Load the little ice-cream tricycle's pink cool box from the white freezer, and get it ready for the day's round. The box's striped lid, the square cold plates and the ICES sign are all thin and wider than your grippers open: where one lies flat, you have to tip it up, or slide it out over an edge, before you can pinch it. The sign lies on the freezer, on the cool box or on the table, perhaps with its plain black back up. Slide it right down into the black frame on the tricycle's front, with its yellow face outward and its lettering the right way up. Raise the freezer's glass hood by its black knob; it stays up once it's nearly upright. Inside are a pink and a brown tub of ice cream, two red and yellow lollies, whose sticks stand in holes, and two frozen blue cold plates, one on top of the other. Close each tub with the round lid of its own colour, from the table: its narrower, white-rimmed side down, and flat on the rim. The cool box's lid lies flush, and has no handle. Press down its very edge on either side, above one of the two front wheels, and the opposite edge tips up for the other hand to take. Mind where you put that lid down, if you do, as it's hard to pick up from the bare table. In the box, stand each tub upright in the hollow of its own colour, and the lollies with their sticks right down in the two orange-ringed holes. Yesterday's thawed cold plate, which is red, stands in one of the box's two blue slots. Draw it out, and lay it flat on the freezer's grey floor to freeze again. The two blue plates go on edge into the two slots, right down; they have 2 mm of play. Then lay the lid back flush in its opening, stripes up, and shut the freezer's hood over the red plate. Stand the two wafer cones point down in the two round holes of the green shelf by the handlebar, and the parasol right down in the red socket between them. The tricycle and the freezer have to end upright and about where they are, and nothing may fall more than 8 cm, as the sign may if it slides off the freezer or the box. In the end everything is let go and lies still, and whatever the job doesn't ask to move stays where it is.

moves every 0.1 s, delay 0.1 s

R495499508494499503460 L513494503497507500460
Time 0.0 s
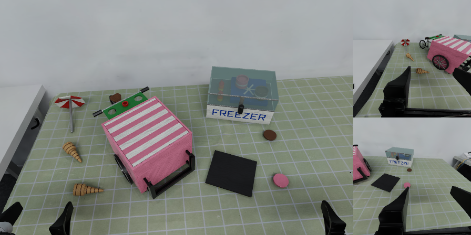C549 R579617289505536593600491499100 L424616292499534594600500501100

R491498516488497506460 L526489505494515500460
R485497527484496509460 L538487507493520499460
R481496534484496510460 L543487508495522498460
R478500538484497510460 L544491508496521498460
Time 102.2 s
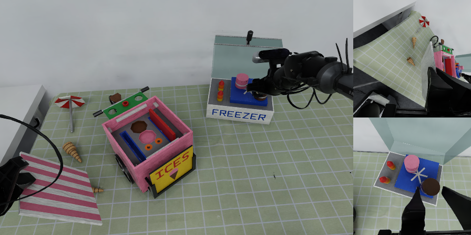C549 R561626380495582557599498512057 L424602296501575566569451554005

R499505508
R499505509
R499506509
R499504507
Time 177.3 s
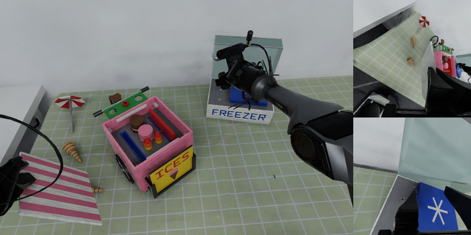C549 R546628402517562577594466506069 L424602296501575566569452554005

R499510502
R499511501
R499511501
R499509501
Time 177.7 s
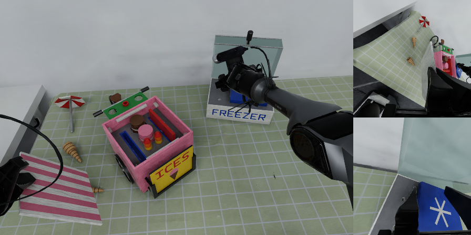C549 R546630402517562577594466506069 L424602296501575566569452554005

R499506501
R498503501
R498502501
R498502501
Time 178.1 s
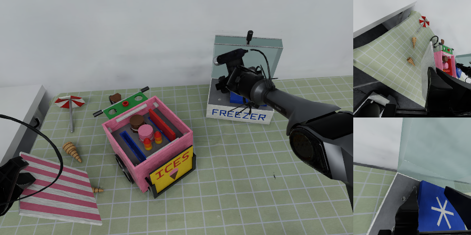C549 R547632402517562577594466506069 L424602296501575566569452554005

R498502501
R498501501
hold
hold
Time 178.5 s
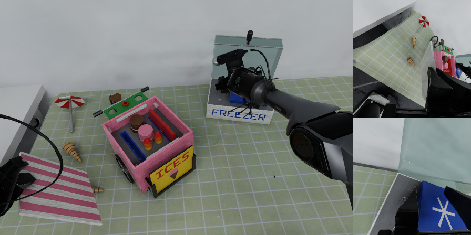C549 R546632402516561577594467507069 L424602296501575566569452554005

hold
R504501506
R507502511
R509501509
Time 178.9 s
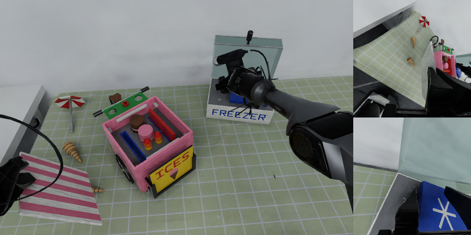C549 R547633403516561577594467507069 L424602296501575566569452554005

R509498503
R508496499
R508495497
R511493496
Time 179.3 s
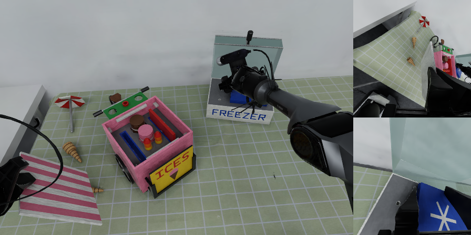C549 R549634404515562577594467507069 L424602296501575566569452554005

R514492496
R517492496
R517492496
R516492497
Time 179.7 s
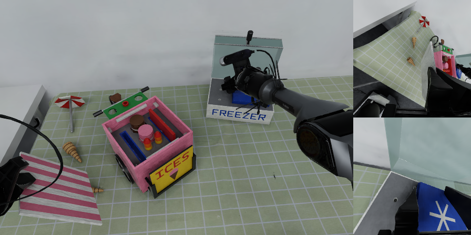C549 R552633403514562577594468508070 L424602296501575566569452554005

R516492497
R515493497
R515493497
R513493498
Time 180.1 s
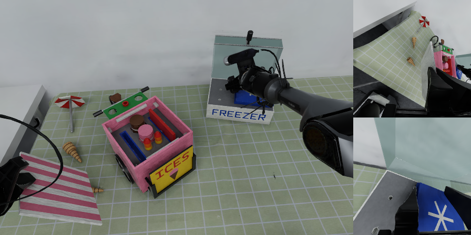C549 R554632402514562578594468508070 L424602296501575566569452554005

R510494498
R508495499
R506496499
R505495499
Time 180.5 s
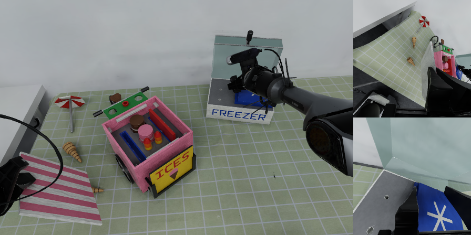C549 R556632402514562577594468508070 L424602296501575566569452554005

R505495499
R504496499
R503496499
R502497499
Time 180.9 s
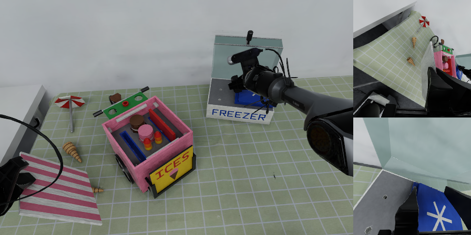C549 R556632402515562577594468507070 L424602296501575566569452554005

R501497500
hold
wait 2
R498500495
R496501490
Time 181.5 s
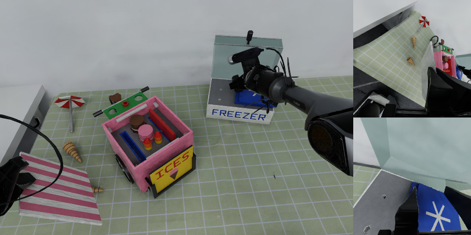C549 R557631401516562577594467507070 L424602296501575566569452554005

R495502488
R496502491
R498503495
R499503497
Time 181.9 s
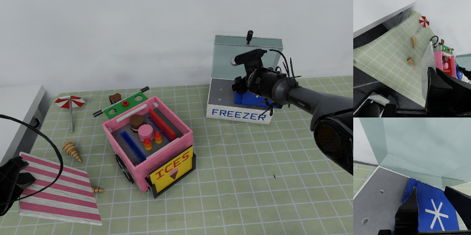C549 R559630398518561577594466505070 L424602296501575566569452554005

R499503498
R502503498
R503503498
R502503499
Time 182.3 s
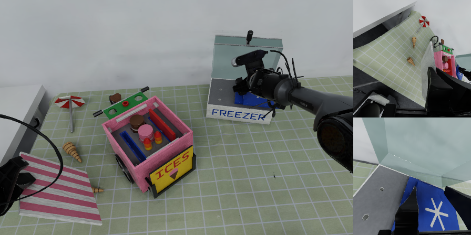C549 R560630397517561577594466506070 L424602296501575566569452554005

R500503500
R498503500
R497504500
R497504500
R498504500
R498503500
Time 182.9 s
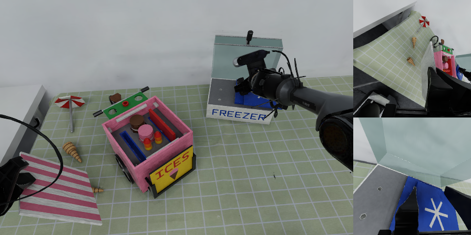C549 R560630397517561577594467506070 L424602296501575566569452554005

R498503500
R498502500
R499502500
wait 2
R487501505
R476501509
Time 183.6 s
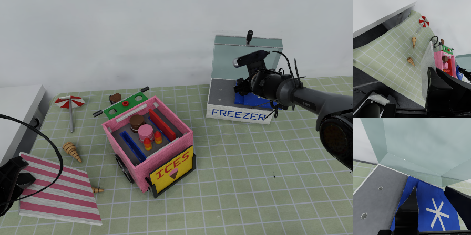C549 R560631397516561578594467506070 L424602296501575566569452554005

R469500512
R464500512
R475507507
R489514502
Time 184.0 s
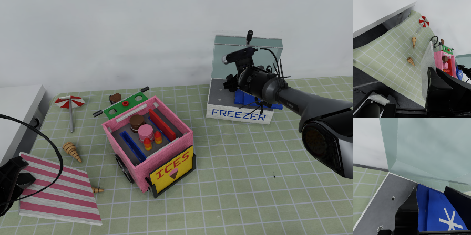C549 R550631402515560578594467507070 L424602296501575566569452554005

R499513499
R504508499
R506503499
R508502499
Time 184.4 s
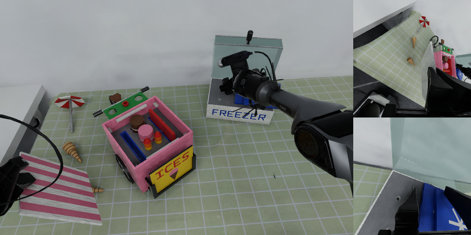C549 R550634402515561578594467507070 L424602296501575566569452554005

R510501498
R512501497
R518501496
R520501496
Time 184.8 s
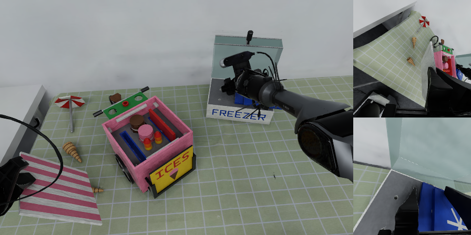C549 R551634402515561578594468507070 L424602296501575566569452554005

R518501497
R516501497
R518502497
R519502496
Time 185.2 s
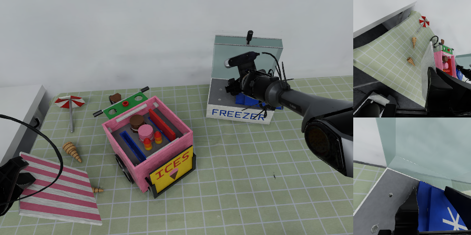C549 R554634401513561578595469508070 L424602296501575566569452554005

R520502497498502498500
R521502496498502498500
R521503496498502497500
R519503496498502498500
